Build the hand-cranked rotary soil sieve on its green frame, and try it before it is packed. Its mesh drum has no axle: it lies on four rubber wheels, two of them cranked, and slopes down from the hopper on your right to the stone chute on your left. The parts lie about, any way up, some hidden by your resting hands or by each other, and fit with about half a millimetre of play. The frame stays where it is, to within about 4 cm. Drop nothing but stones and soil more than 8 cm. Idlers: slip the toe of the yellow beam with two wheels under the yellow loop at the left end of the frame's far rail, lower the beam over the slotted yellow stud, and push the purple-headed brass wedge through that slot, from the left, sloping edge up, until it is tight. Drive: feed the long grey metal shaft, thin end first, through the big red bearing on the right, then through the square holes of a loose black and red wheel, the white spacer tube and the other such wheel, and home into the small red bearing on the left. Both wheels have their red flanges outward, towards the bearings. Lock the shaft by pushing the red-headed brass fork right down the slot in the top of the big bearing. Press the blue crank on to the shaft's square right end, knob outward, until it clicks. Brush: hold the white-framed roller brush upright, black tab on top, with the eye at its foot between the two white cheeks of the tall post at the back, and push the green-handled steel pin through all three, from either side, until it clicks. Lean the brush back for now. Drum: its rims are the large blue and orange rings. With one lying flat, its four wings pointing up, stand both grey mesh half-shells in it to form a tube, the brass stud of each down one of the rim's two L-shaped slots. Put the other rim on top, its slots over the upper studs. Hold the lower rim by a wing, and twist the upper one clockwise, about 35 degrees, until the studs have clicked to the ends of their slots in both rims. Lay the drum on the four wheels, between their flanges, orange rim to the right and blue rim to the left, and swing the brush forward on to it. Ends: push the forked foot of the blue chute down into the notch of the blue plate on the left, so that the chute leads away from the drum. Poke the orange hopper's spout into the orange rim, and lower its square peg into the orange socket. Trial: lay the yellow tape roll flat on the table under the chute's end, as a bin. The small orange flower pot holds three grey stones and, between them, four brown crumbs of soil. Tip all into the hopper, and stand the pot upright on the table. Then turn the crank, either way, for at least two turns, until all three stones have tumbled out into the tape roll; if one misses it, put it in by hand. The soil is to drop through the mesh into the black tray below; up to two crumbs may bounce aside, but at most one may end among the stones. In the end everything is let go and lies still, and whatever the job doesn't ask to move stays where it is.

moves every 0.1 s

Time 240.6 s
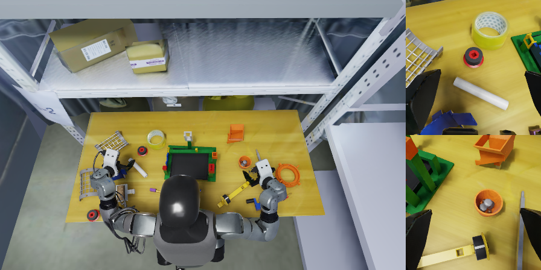C562 R557732334467560573591501541082e564727270 L419736346530558575594496466082e417732281

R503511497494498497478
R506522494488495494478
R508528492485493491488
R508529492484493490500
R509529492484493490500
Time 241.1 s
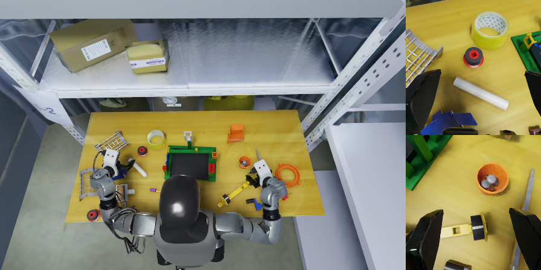C562 R559743331468576557588500548060e566724268 L419736346530558575594496466082e417732281

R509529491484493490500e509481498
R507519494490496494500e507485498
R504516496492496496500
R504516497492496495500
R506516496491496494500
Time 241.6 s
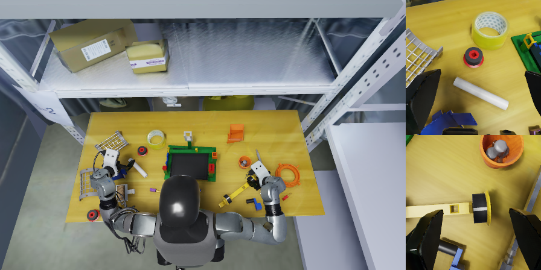C562 R562752328473587541584501555060e569718268 L419736346530558575594496466082e417732281

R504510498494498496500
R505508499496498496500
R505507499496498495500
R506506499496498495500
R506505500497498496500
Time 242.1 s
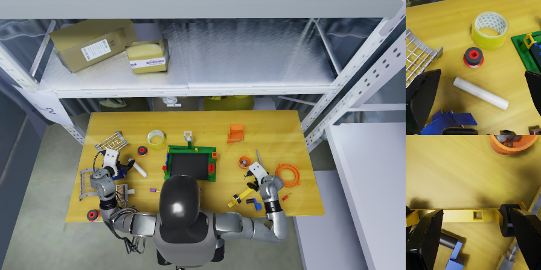C562 R562757326475591532582502558060e569717270 L419736346530558575594496466082e417732281

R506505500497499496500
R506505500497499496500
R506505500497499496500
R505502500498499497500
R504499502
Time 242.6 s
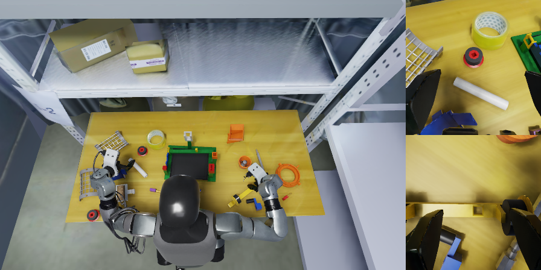C562 R563760325477594526580503559060e570716271 L419736346530558575594496466082e417732281

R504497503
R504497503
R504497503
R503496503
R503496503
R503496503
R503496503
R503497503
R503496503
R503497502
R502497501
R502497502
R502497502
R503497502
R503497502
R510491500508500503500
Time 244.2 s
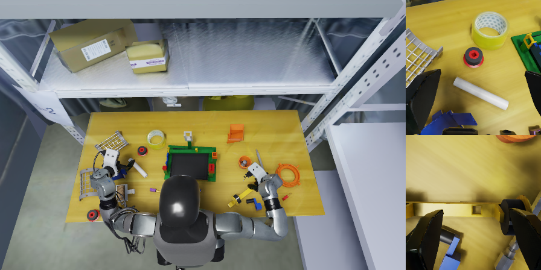C562 R564760325477594526580503560060e570716270 L419736346530558575594496466082e417732281

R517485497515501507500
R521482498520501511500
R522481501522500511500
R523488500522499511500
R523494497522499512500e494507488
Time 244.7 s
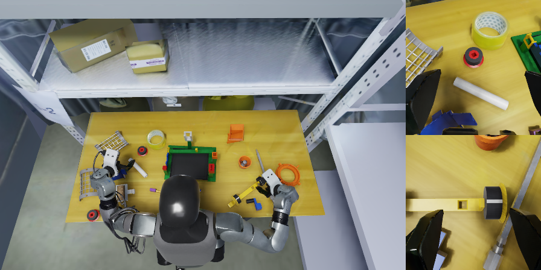C562 R572757323465581546581502559060e567720261 L419736346530558575594496466082e417732281

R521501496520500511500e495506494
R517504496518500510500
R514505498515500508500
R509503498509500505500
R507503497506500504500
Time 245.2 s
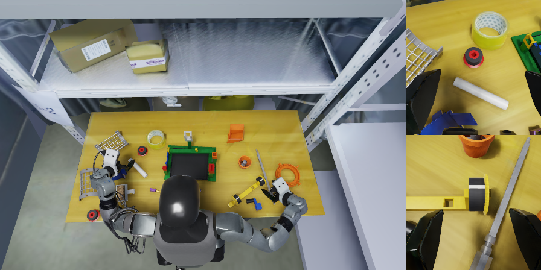C562 R579759322454563563581501559060e565724262 L419736346530558575594495466082e417732281

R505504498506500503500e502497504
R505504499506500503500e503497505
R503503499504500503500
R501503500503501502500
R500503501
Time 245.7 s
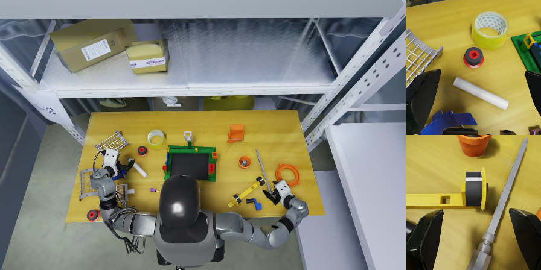C562 R581762321452558566581500559060e566724264 L419736346530558575594495466082e417732281

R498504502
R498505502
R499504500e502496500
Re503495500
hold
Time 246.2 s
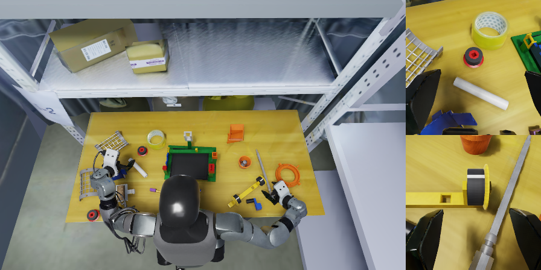C562 R580764321451558565581501559060e566724265 L419736346530558575594495466082e417732281

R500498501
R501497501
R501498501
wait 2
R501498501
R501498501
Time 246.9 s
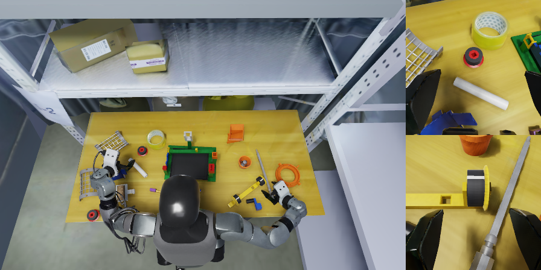C562 R580763322451557566581501559060e566724265 L419736346530558575594495466082e417732281

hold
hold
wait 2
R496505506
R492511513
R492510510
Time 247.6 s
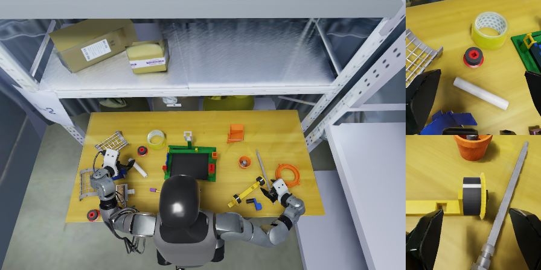C562 R579764325452556567581499559060e566724266 L419736346530558575594495466082e417732281

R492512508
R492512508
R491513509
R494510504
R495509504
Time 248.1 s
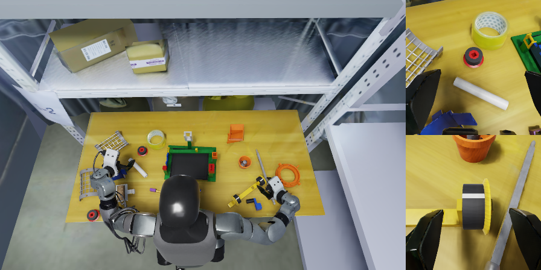C562 R576767328452557567581500559060e565726268 L419736346530558575594495466082e417732281

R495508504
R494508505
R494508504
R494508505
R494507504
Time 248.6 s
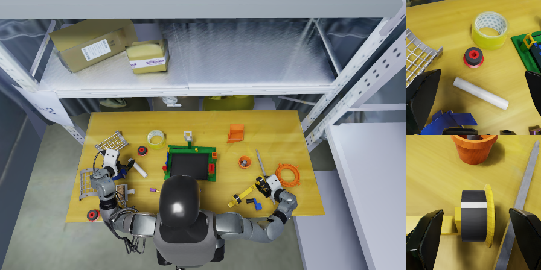C562 R575769331452557567581500559060e564727270 L419736346530558575594495466082e417732281

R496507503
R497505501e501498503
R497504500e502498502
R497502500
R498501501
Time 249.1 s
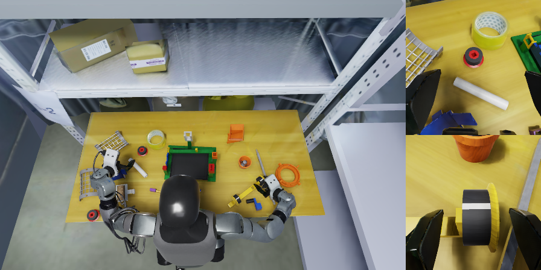C562 R574771331452557566581500559060e564727270 L419736346530558575594495466082e417732281

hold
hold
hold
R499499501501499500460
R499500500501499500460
